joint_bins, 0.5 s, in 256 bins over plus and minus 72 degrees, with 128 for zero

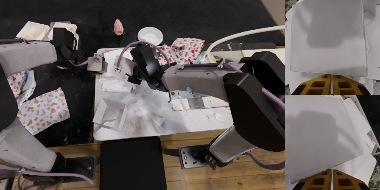R joints 36 107 58 6 0 -37, 384 14 63, 58 44 -69, 81 -40 43, 0. L joints -4 114 72 -31 40 94, 402 137 50, 18 -64 -74, -93 13 -34, 0. Camera 50 8 572, 38 -8 -92, -9 -99 5

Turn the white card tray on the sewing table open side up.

114 130 130 128 87 154 0 133 143 154 88 146 110 0
